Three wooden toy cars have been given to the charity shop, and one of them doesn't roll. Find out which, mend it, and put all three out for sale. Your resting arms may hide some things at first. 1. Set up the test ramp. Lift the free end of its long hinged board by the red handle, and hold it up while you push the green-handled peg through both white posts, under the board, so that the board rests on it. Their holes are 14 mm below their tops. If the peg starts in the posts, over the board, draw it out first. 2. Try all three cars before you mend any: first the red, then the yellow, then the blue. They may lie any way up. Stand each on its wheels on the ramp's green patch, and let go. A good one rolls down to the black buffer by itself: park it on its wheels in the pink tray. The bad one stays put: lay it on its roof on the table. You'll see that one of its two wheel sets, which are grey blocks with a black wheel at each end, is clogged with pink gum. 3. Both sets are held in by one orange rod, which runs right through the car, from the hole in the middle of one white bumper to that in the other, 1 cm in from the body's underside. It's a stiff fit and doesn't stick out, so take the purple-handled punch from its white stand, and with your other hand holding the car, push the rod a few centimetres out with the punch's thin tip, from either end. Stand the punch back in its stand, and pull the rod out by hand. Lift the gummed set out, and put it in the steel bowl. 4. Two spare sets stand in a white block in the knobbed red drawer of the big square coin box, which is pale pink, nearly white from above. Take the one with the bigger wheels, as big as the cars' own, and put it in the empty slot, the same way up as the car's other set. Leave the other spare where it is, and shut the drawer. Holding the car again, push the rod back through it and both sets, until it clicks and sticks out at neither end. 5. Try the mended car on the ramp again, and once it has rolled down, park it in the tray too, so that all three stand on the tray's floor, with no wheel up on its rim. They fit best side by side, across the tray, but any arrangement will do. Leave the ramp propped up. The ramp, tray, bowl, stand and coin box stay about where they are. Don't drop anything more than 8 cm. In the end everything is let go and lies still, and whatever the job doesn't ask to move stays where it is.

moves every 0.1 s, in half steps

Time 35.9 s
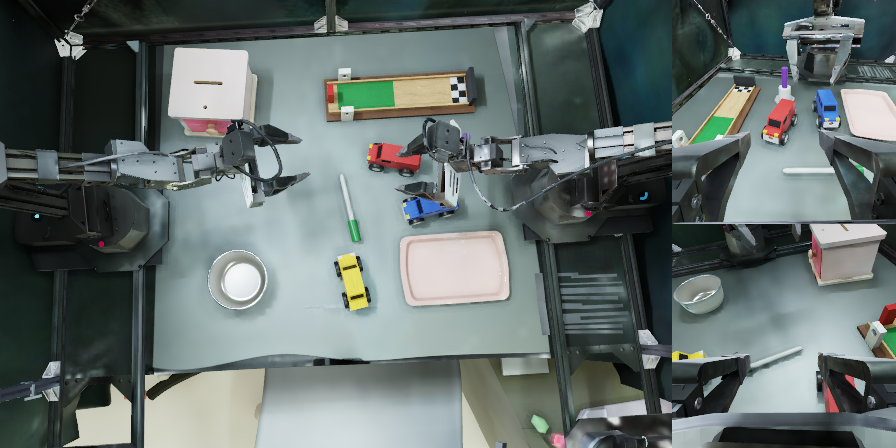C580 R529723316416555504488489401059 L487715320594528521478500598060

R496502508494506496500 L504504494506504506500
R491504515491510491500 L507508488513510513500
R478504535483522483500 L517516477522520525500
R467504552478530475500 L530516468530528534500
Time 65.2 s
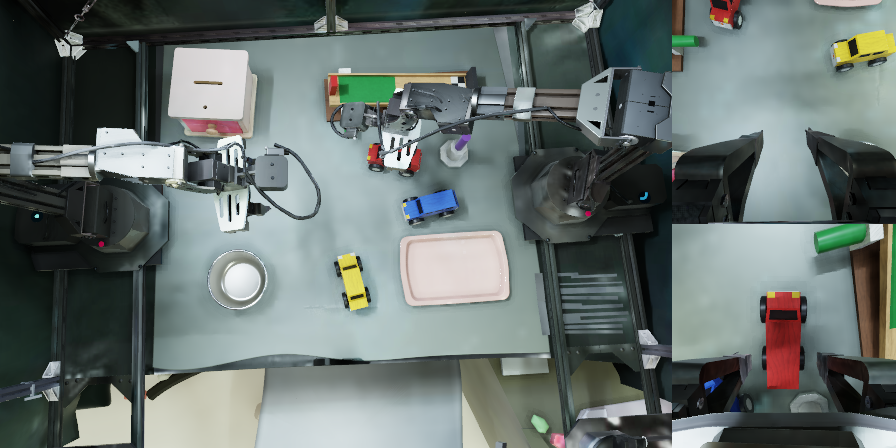C580 R532740332500600499483499401057 L471714302542591502493501600037

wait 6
R500512500
R500524500
R502540502
R500550500500498500500
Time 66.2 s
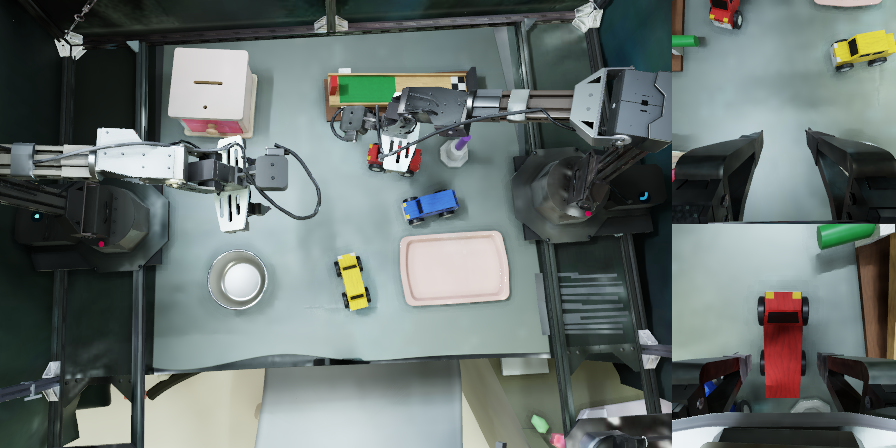C580 R532745332500600499483499401057 L471714302542591502493501600037

R498544500
R500532500
R500516500
R500506500
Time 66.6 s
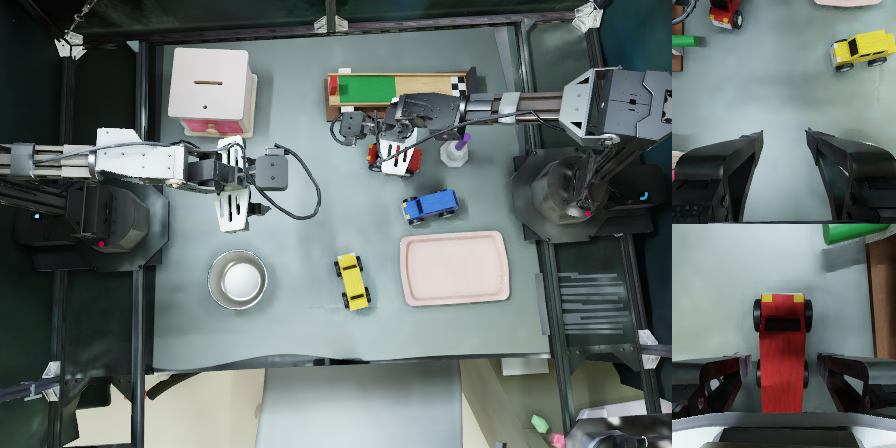C580 R532750332500600499483499401057 L471714302542591502493501600037

hold
hold
hold
R500500500500500498460
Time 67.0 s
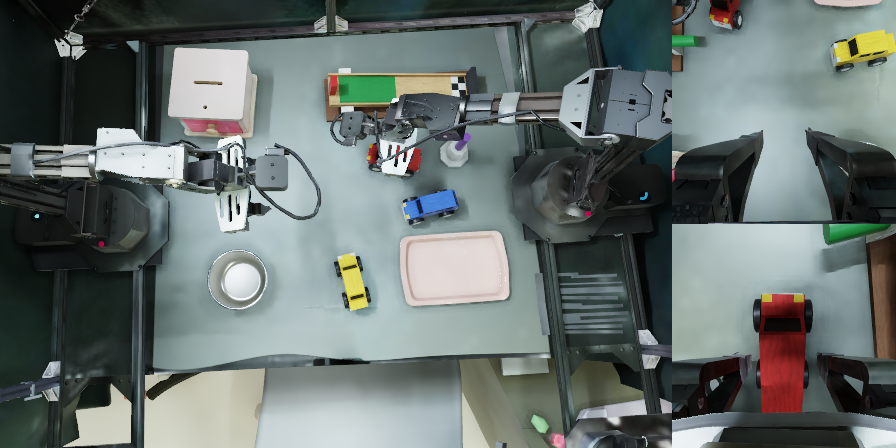C580 R532750332500600499483499401051 L471714302542591502493501600037

R502500500500500498460
R500500500500500500460
R498498500502500500466
R498498500502500500465
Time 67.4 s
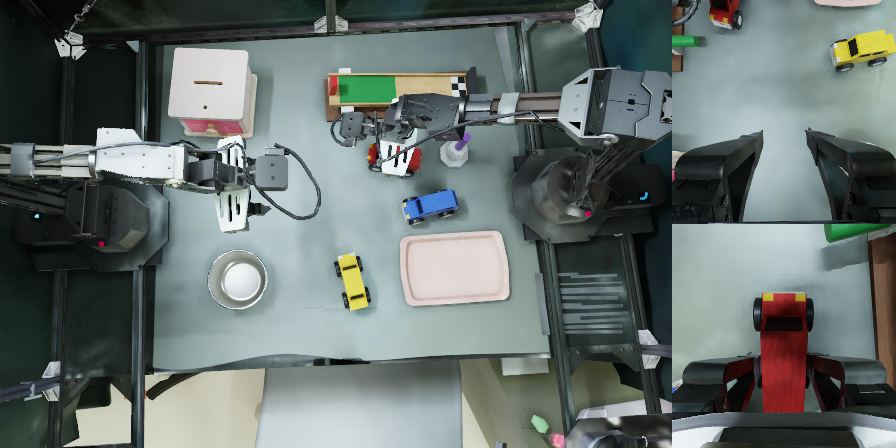C580 R533750332501600499484499401036 L471714302542591502493501600037

R498498500500500500465
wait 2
R498484502
R498468502
R494432506500496502490
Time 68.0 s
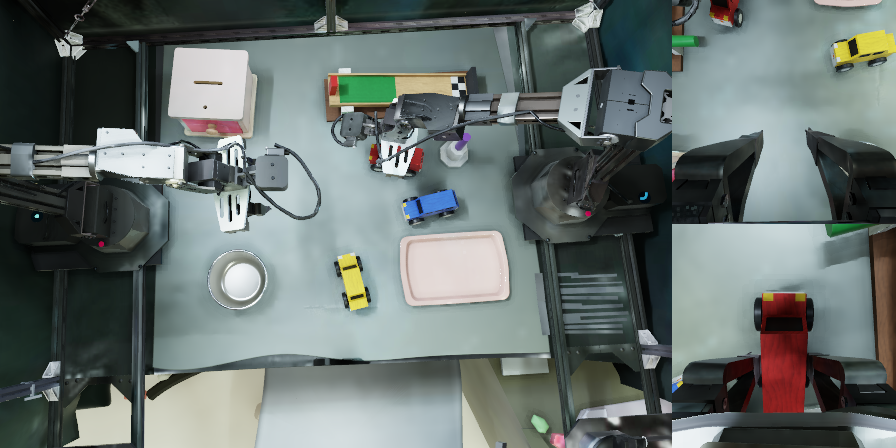C580 R533749332504600499484499401036 L471714302542591502493501600037

R487402511500494506490
R473402548497490512490
R465420584497488514490
R459438616499488518490
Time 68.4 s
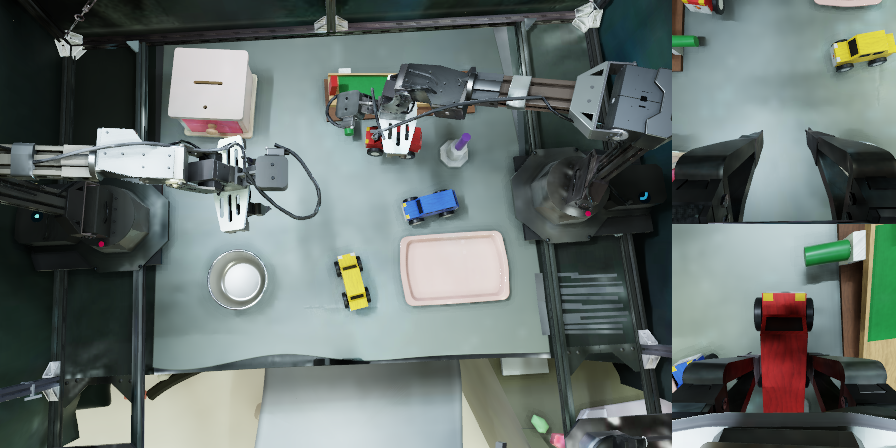C580 R530736340499600497493497400036 L471714302542591502493501600037

R456450625499486518490
R456458629501484516490
R456456629505482516490
R465476606505486514490
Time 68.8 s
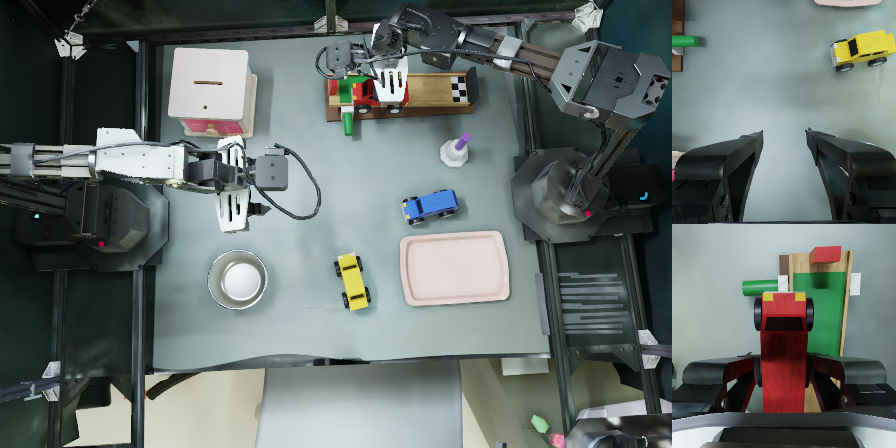C580 R523730361492600497505497400036 L471714302542591502493501600037

R475494581505492512490
R483508545503498508490
R489510523504500506490
R491502509
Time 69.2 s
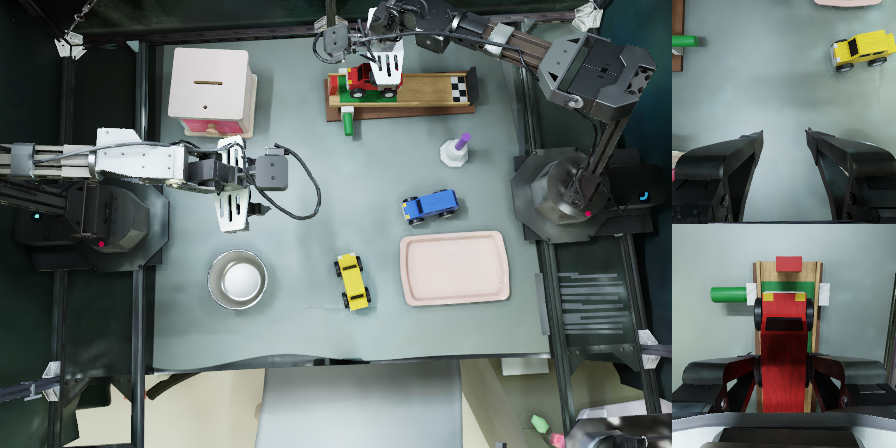C580 R521733368489599498507499400036 L471714302542591502493501600037

R496494506
R498492504
R500492504
R500492504
R500492504
R500492504
R500492504
R500492504
R500494502
R498494502
R498494502
R500494502
R500494502
R500494502
R498494500
R498494500
R498494500
R498494500
R498494500
R498494500
R498494500
R498494500
R498494500
R498494500
R498496500
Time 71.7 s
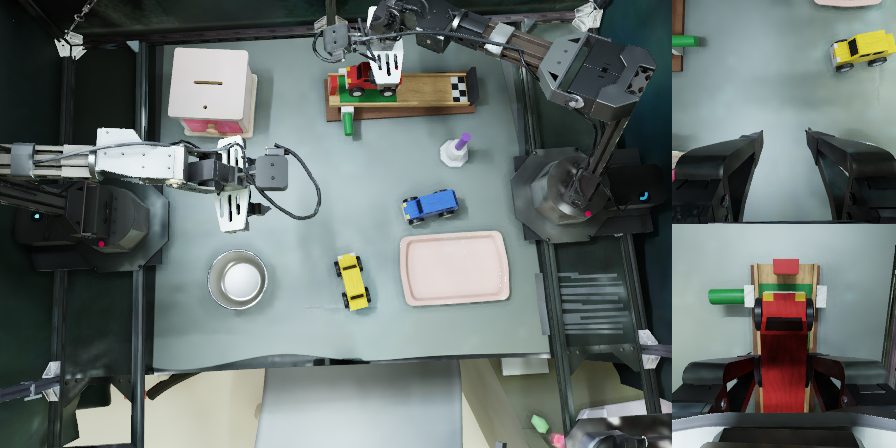C580 R521733369488599498507499400036 L471714302542591502493501600037

hold
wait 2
R500510500
R500520502
R502528502
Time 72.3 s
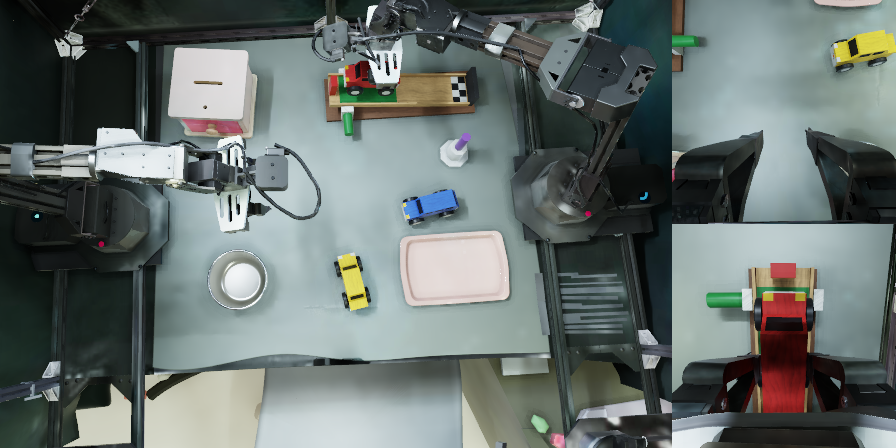C580 R520733369486599500507501400036 L471714302542591502493501600037

R506536498
R508538497
R508540495
R508540495498500494490
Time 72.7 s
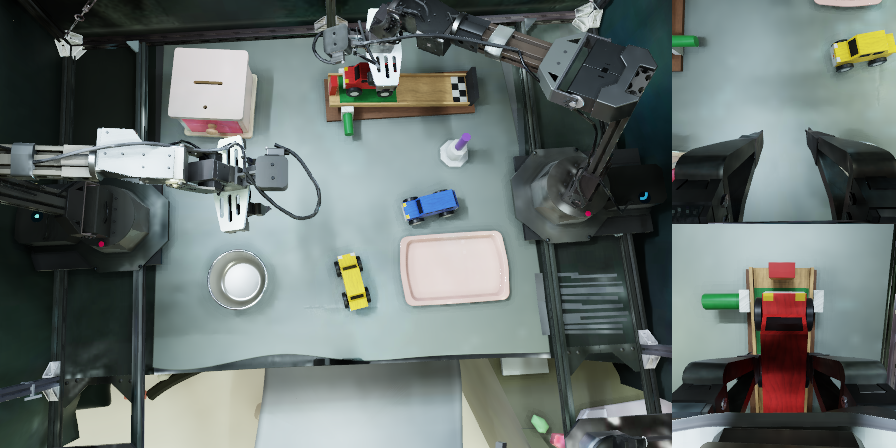C580 R520735370485599501507502400036 L471714302542591502493501600037

R508540497498500494490
R508534497496500494490
R508530497496500494490
R506526494496500494490
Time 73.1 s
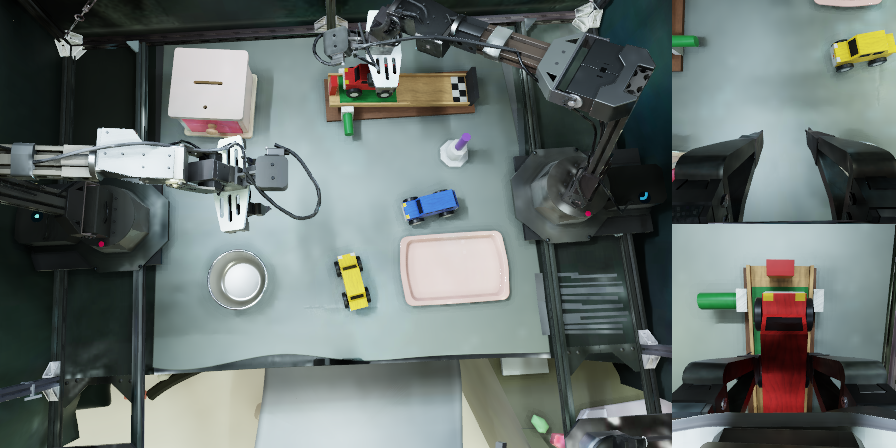C580 R520737370485599501507502400036 L471714302542591502493501600037

R506526494496500494490
R506524494496500494490
R508524495496500494490
R508524495496500494490
R506522494496500494490
R506522494496500494490
R506524494496500494490
R506524494
R506522494
R506522494
R506522494
R506522494
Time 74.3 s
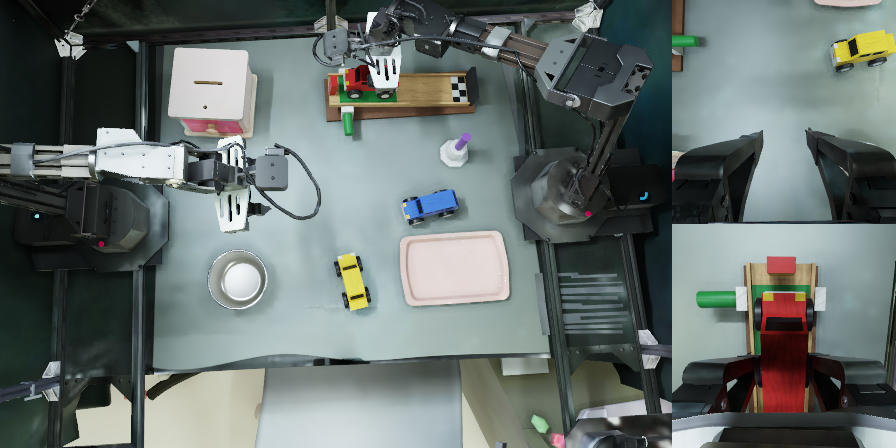C580 R520738370486599500507501400036 L471714302542591502493501600037

R506518496
R504512496
R504508498
R502504498
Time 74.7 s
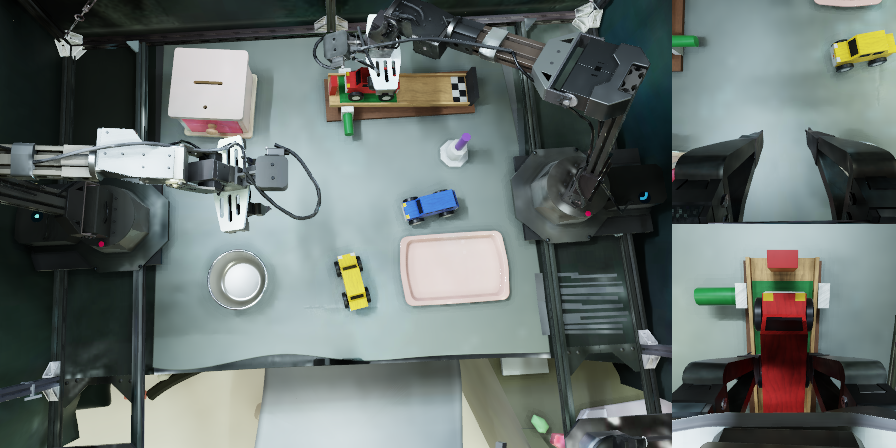C580 R521739369488599499507500400036 L471714302542591502493501600037

hold
hold
R500502498500500500517
R500502500500500500517
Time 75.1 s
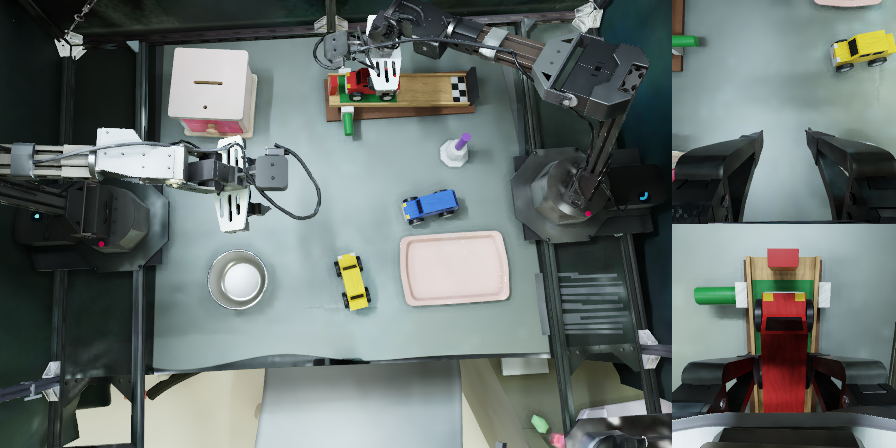C580 R521740369488599499507500400043 L471714302542591502493501600037

R500500500500500500515
hold
hold
hold
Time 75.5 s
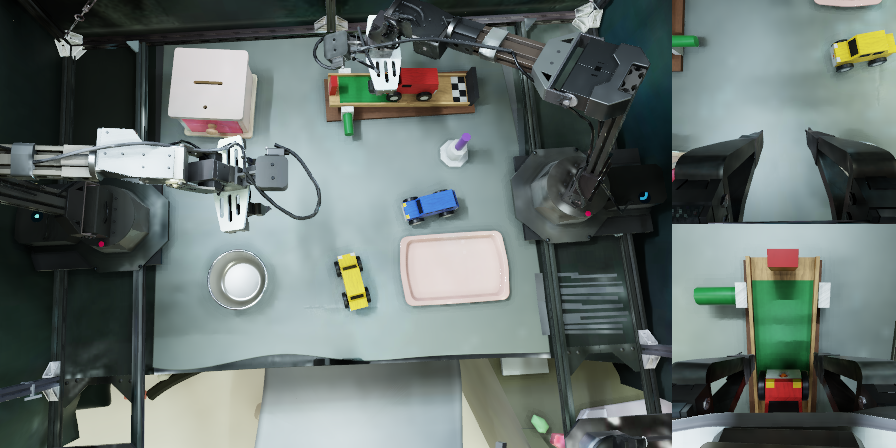C580 R521740369488599499507500400051 L471714302542591502493501600037

hold
hold
hold
hold
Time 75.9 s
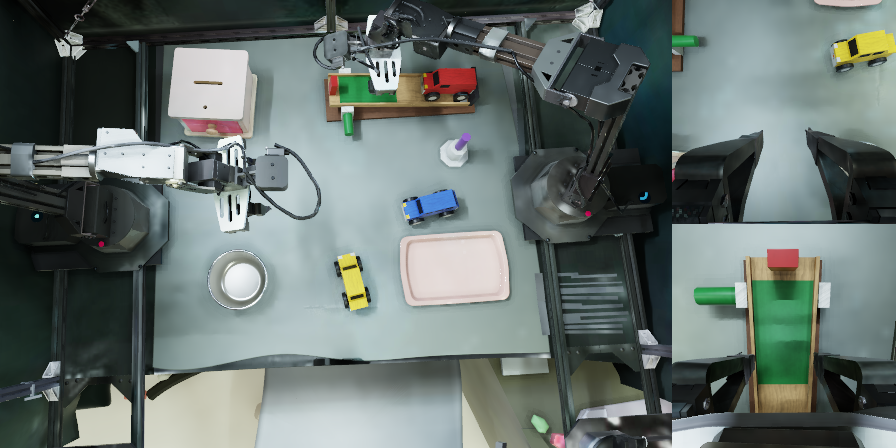C580 R521740369488599499507500400051 L471714302542591502493501600037

hold
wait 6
R500486500
R502472500
R514442501
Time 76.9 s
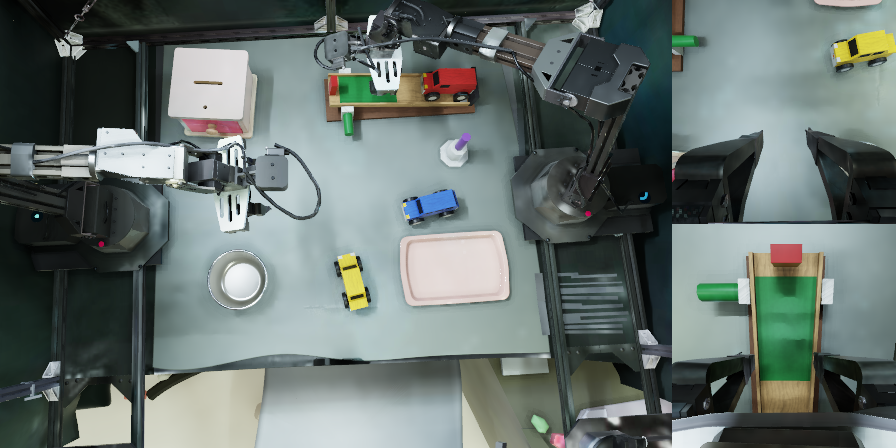C580 R522739369490599498507499400051 L471714302542591502493501600037

R522414503502498504500
R558424508504498506500
R591452514502498506500
R619480515502500504505
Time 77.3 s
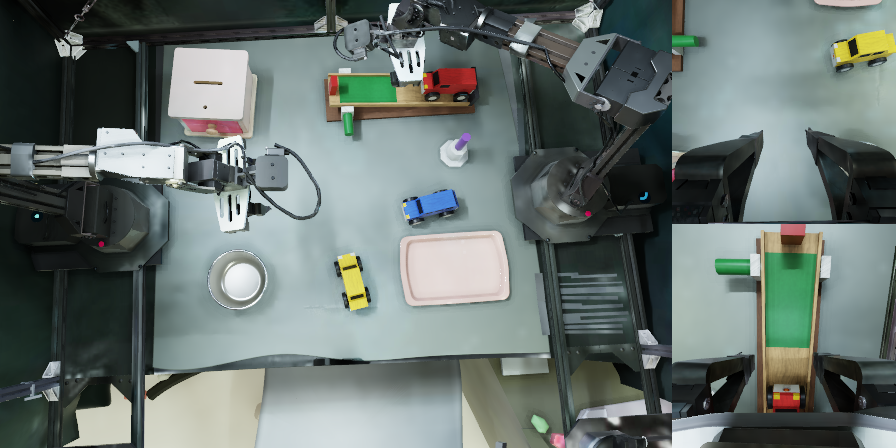C580 R533729369489599498509499400052 L471714302542591502493501600037

R629496516500500504505
R631500512500502502505
R631502512
R606514509
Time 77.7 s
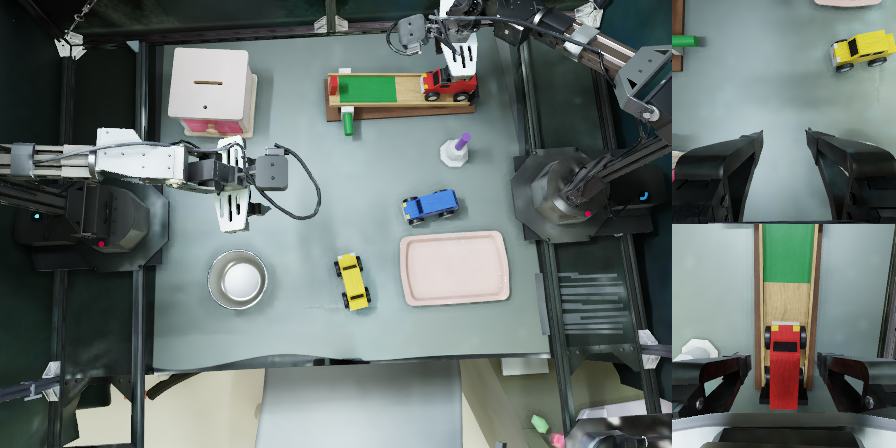C580 R556730371488599498509499400057 L471714302542591502493501600037

R580524507
R540530503500502500500
R516528501
R504518500
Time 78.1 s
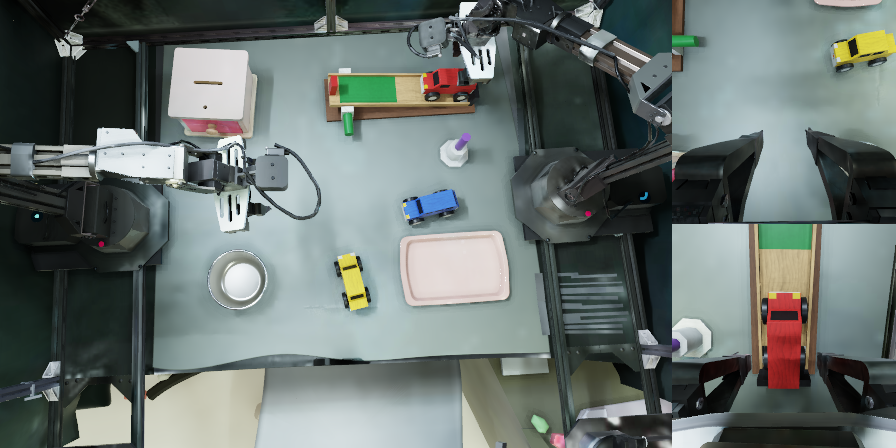C580 R563734372488599499508500400057 L471714302542591502493501600037

R502510500
R502508500
R502506500
R502506500
R502504500
R502504500
R502504500
R502504500
R502504500
R502504500
hold
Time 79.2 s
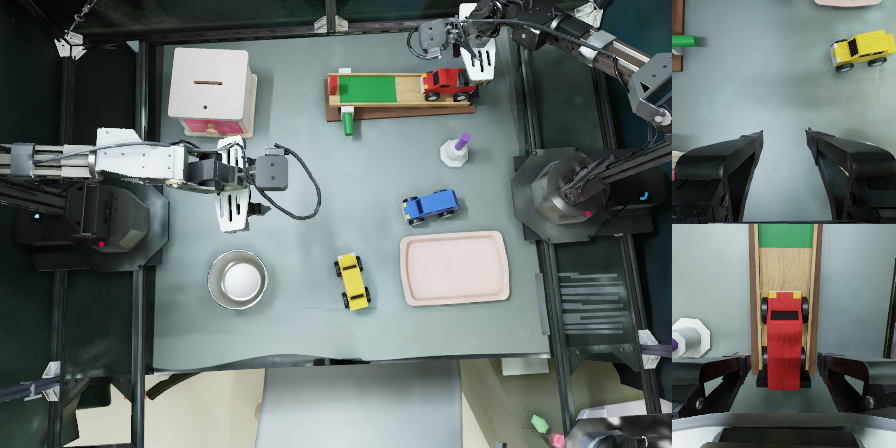C580 R563734372488599499508500400057 L471714302542591502493501600037

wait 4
R498512500
R494524500
R492540499
R490552497
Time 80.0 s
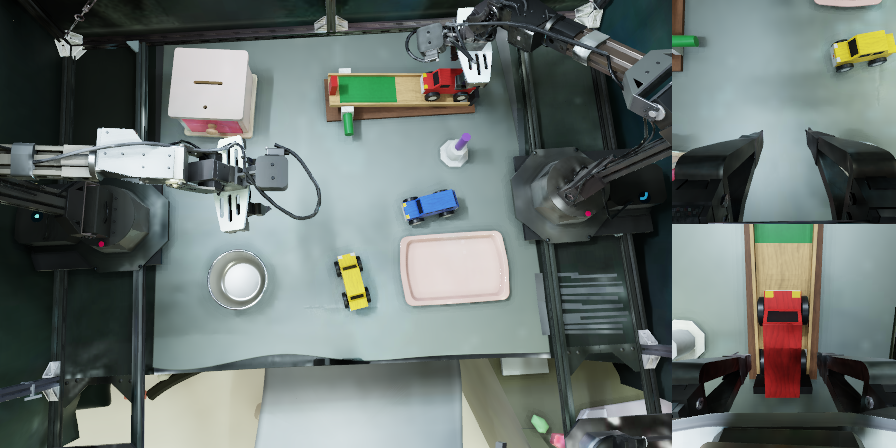C580 R563740372488599499507499400057 L471714302542591502493501600037

R492544498
R492532496
R494516496
R492506496
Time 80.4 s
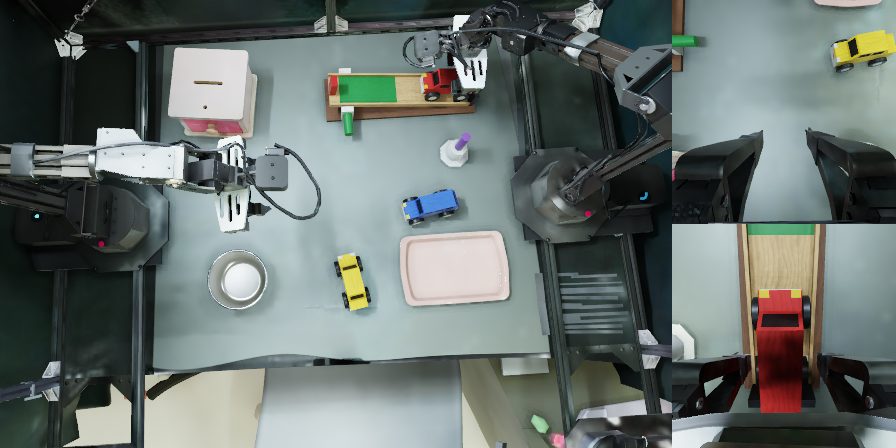C580 R562745373488599499507499400057 L471714302542591502493501600037

R494502494
R494500494
R494500496
R494500496
R494500496
R494498496
R494498496
R496498498
R496498498
R496498498
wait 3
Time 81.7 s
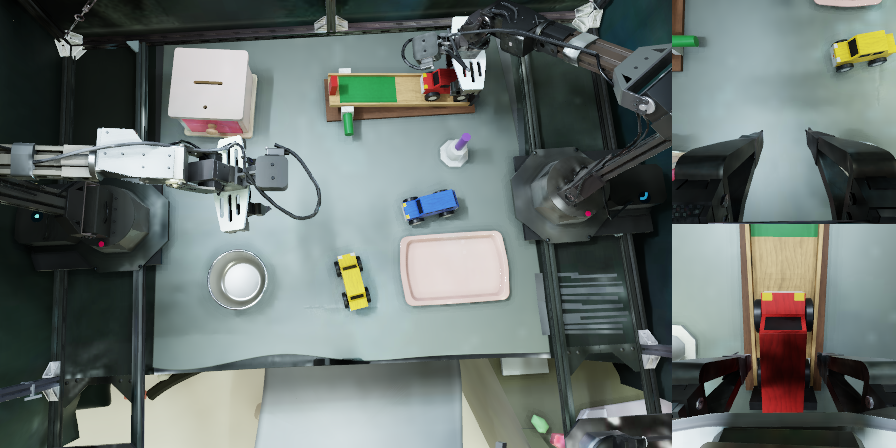C580 R562745372488599498508499400057 L471714302542591502493501600037

R498498500500500500460
R500500500500500500460
R500498500500500500460
R500498500500500500466
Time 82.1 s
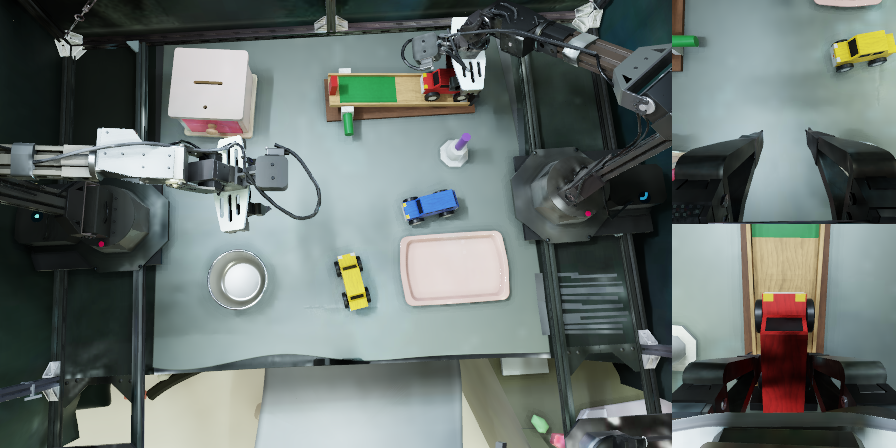C580 R562745372488599498508499400036 L471714302542591502493501600037

R500498500500500500465
R500500500500500500465
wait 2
R500484500
R502468502
R502426496504500500490
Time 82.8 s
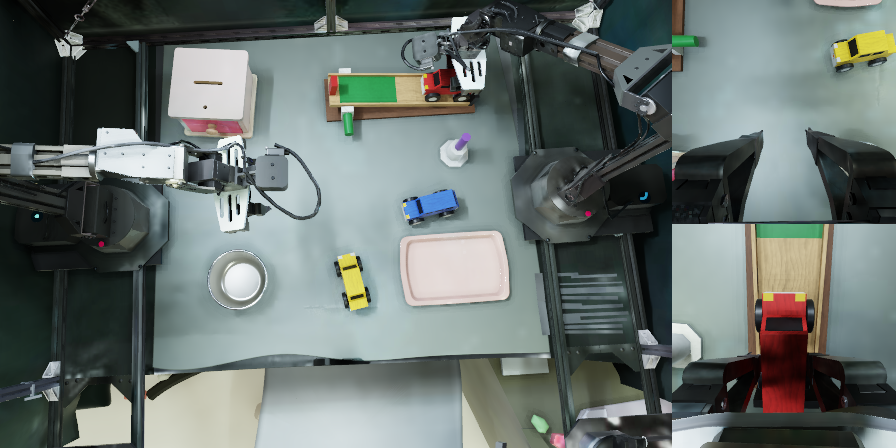C580 R562743371489599497508498400036 L471714302542591502493501600037

R502392492508498502490
R506382462515490509490
R508388432521484515490
R512404403527476522490
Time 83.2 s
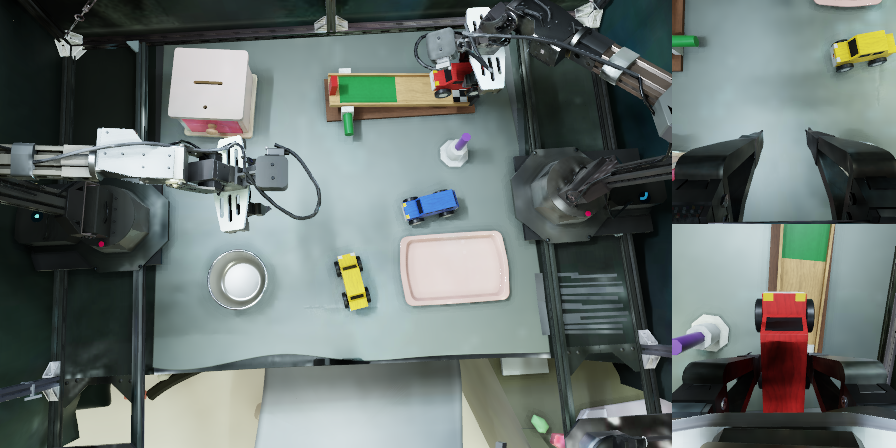C580 R563724363483598505516508402036 L471714302542591502493501600037

R517418389527472524490
R517434383525466524490
R518444379524462526490
R520462377518456525490
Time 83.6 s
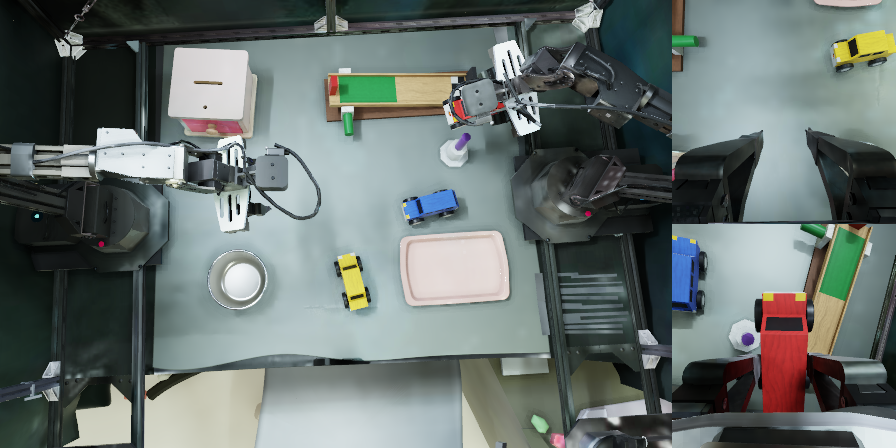C580 R567712341466593514534527410036 L471714302542591502493501600037

R520474375517450523490
R517492381511446517490
R515504383507442512490
R515518391504442504490
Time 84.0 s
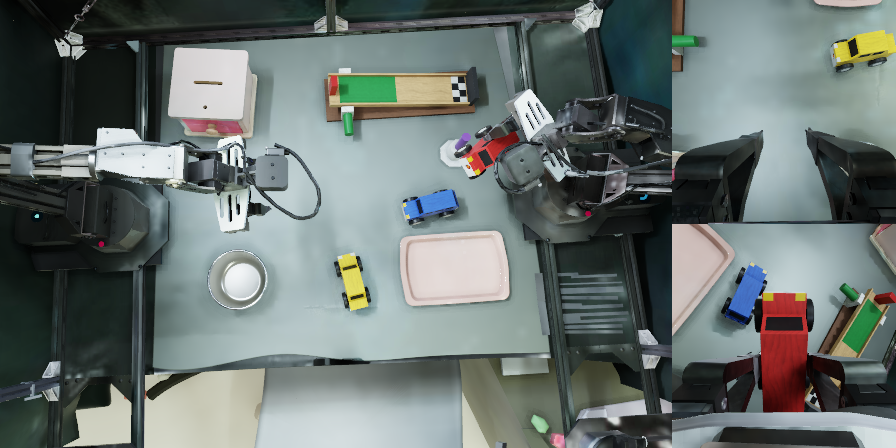C580 R570710320452587506559538429036 L471714302542591502493501600037

R515526395502442498490
R514534399501442490490
R514542405503444482490
R516548411506448474490
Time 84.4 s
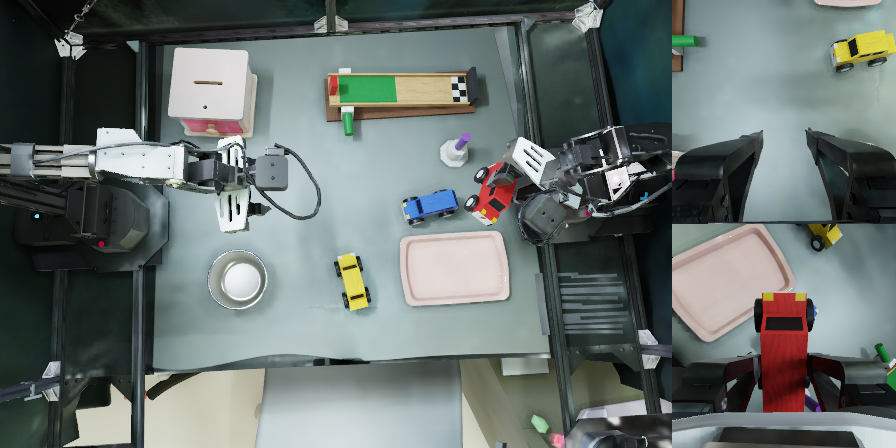C580 R573715302457590490583535456036 L471714302542591502493501600037

R515554413510448471490
R515560419514452465490
R513564421518454463490
R511566423522458463490
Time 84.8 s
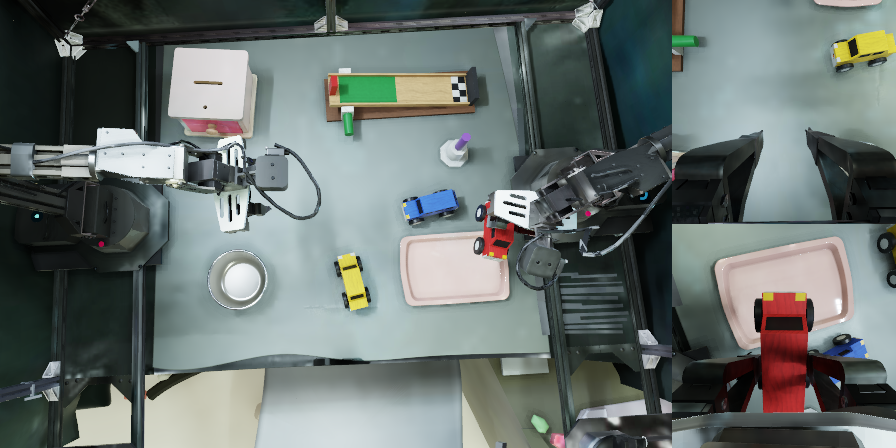C580 R577727287481598489598517486036 L471714302542591502493501600037

R509564420524460463490
R506564432522468471490
R503566446517476479490
R498552470511488489490
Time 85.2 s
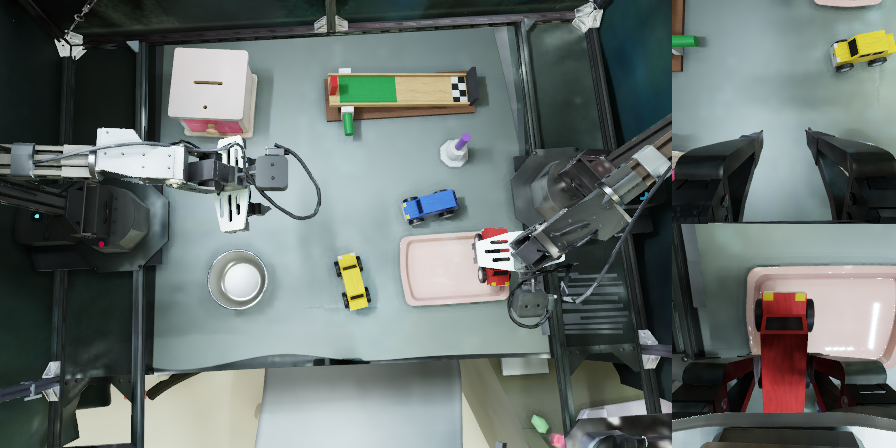C580 R579738277500600500600500507036 L471714302542591502493501600037

R495538484504498496490
R492518494
R496510498
R500506502
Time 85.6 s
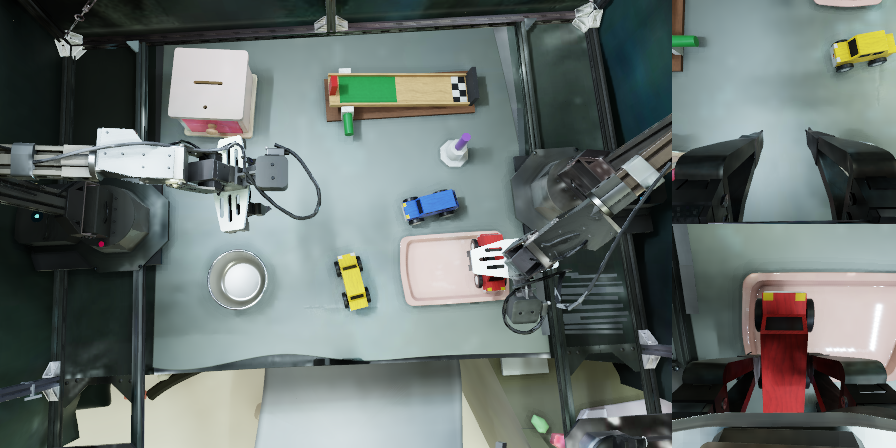C580 R578741275500600500600500508036 L471714302542591502493501600037

R502506502
R500504502
R500504502
R500504502
R500504502
R500504502
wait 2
